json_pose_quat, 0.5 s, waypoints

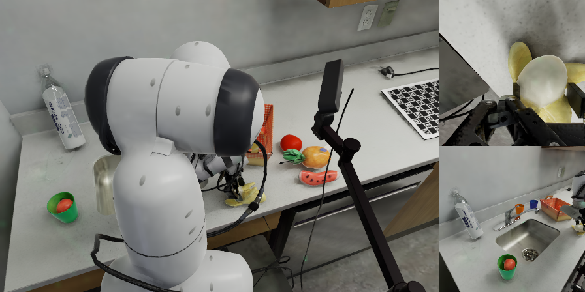R 311 -268 40, -19 -26 -95, 84 -54 -2, 56. Camera -202 0 881, 63 -24 -73, -36 -93 0
{"arm": {"position": [0.311, -0.268, 0.040], "rotation": [0.070, 0.866, 0.472, -0.149], "gripper": 0.056}}

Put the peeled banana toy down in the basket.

{"arm": {"position": [0.311, -0.267, 0.083], "rotation": [0.070, 0.845, 0.510, -0.147], "gripper": 0.015}}
